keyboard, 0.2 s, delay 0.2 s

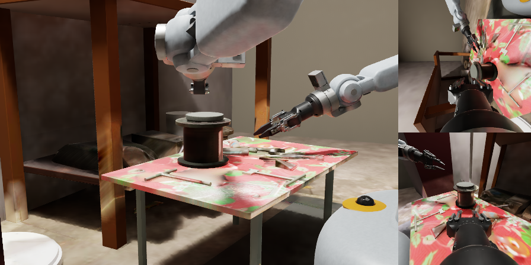R 173 206 1118, -88 42 -21, -23 0 97, 40. L 8 54 944, 6 30 95, -2 95 -30, 25. Camera 277, 0 18 98, 100 0 0

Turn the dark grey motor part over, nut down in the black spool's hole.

L> x1
